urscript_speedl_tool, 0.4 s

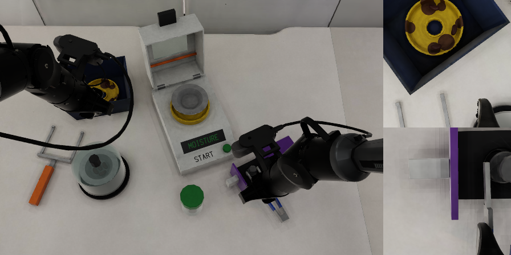R 145 676 236, -7 99 12, 89 1 45, 24. L -194 571 367, 13 94 32, 92 0 -39, 31. Camera 713, 0 87 49, 100 0 0

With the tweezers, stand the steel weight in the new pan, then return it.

speedl(in_tool([-0.042, 0.015, -0.043, 0.00, 0.00, 0.00]), a=5) # right
rq_move(200) # right
speedl(in_tool([0.000, 0.000, 0.000, 0.00, 0.00, 0.00]), a=5) # left
rq_move(173) # left
